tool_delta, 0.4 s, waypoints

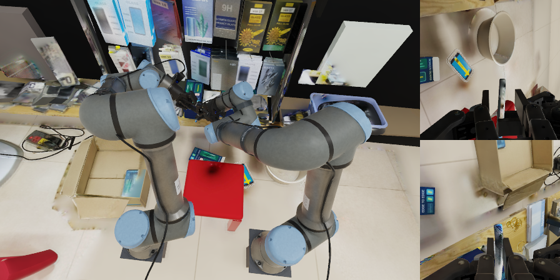R -30 893 677, -59 79 16, -76 -61 21, 11. L -40 885 722, 76 62 -21, 59 -79 -17, 30. Camera 1320, 2 85 52, 100 -3 0

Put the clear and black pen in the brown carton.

R500500500500500500489 L500499518501500499470
